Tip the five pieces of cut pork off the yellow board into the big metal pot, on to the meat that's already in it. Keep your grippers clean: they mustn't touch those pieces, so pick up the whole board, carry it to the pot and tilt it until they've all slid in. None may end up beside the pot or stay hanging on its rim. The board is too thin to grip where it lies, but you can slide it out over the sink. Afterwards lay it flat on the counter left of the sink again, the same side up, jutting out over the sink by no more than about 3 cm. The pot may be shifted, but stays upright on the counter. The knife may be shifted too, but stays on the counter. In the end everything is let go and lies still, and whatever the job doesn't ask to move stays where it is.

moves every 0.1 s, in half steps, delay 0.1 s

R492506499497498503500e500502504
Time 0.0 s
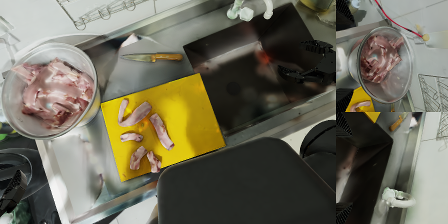C581 R595657326442557557570499572105e612637210 L395626237498560580600502501105e445625140

R470526498489492515500e503506517
R439550494479486528500e509510533
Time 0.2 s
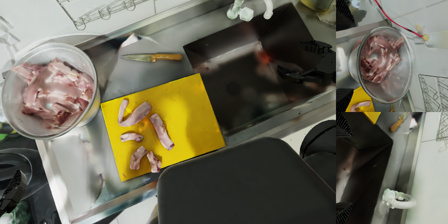C581 R593659325438557554568504573105e612638211 L395626237498560580600502501105e445625140

R410570486465478539500e513514550
R389580474455472546500e515516564
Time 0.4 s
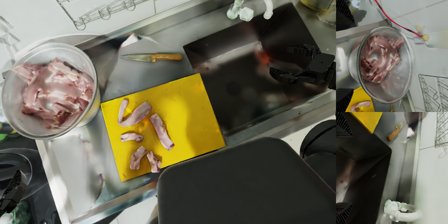C581 R584666324427553543560522577105e614639216 L395626237498560580600502501105e445625140

R379582461447468549500e515514575
R379578443438466549500e514512581
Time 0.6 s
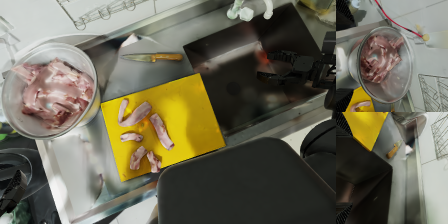C581 R572674320414545524546546576105e615640223 L395626237498560580600502501105e445625140

R391570431431466546500e514508585
R414560424428468538500e514502585
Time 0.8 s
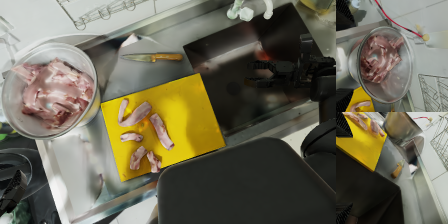C581 R560681312406533503526570567105e617641231 L395626237498560580600502501105e445625140

R441550423429472531500e513496583
R466540430430478523500e512492576
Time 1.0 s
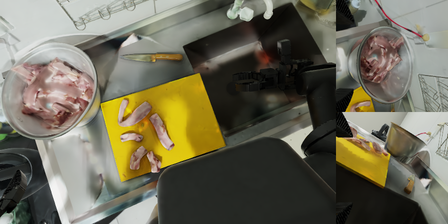C581 R554685304403519486510587548105e618641239 L395626237498560580600502501105e445625140

R491534441434484514500e511490569
R506526457443490509500e508488561
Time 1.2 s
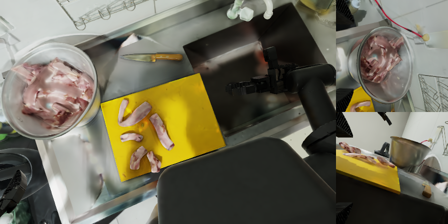C581 R552688298403508477502596527105e619640246 L395626237498560580600502501105e445625140

R516520470452494505500e506488549
R518516480465496500500e505490537
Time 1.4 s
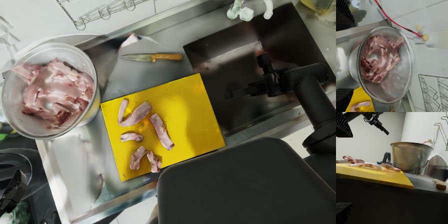C581 R554690295403502474499600509105e620638251 L395626237498560580600502501105e445625140

R513510491478498499500e504492521
R505504498491500500500e500498509
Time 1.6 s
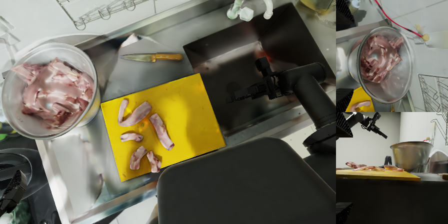C581 R555691293404500473500600501105e621638253 L395626237498560580600502501105e445625140

hold
hold
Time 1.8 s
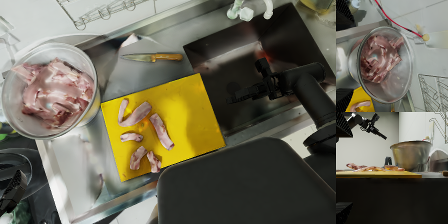C581 R556691293404500473500600500105e621638254 L395626237498560580600502501105e445625140

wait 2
L503510503e501500498
L510536511495500496500e506498496
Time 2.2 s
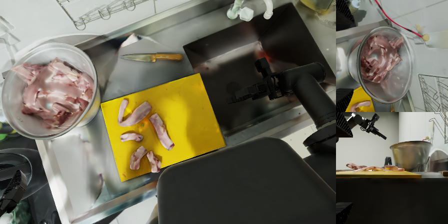C581 R556691294404500473500600500105e621638254 L395626237497560580600502502105e446625139

L526570520490502489500e510496493
L545602527488504483500e516494490
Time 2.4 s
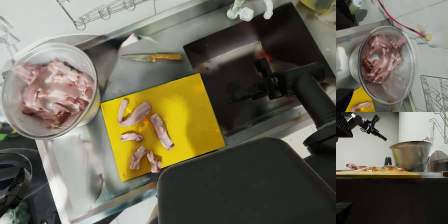C581 R556691294404500473500600500105e620638254 L397632239499562578600499502105e446624139

L566626528485506480500e524494487
L587642522485504476500e529494485
